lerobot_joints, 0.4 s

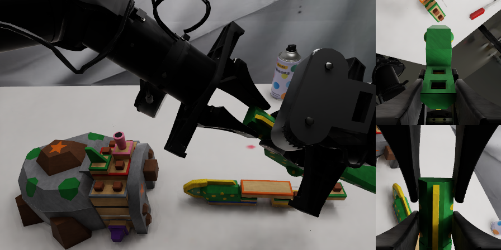R joints 40 57 -44 -10 28 -26, 251 -115 247, 65 44 -62, 76 -44 48, 32. L joints -38 102 -85 -53 57 -63, 259 -81 266, -5 -78 -63, 75 -45 49, 32. Camera 27 -15 471, 73 4 -68, 0 -100 -5
{"right_j1.pos": 39.7, "right_j2.pos": 57.4, "right_j3.pos": -43.6, "right_j4.pos": -10.5, "right_j5.pos": 27.9, "right_j6.pos": -26.3, "right_grip.pos": 32, "left_j1.pos": -38.1, "left_j2.pos": 101.6, "left_j3.pos": -85.5, "left_j4.pos": -53.0, "left_j5.pos": 57.3, "left_j6.pos": -62.6, "left_grip.pos": 32}

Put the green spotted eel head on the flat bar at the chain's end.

{"right_j1.pos": 39.9, "right_j2.pos": 57.4, "right_j3.pos": -43.6, "right_j4.pos": -11.1, "right_j5.pos": 27.9, "right_j6.pos": -25.6, "right_grip.pos": 20, "left_j1.pos": -38.1, "left_j2.pos": 101.6, "left_j3.pos": -85.5, "left_j4.pos": -53.0, "left_j5.pos": 57.3, "left_j6.pos": -62.6, "left_grip.pos": 22}
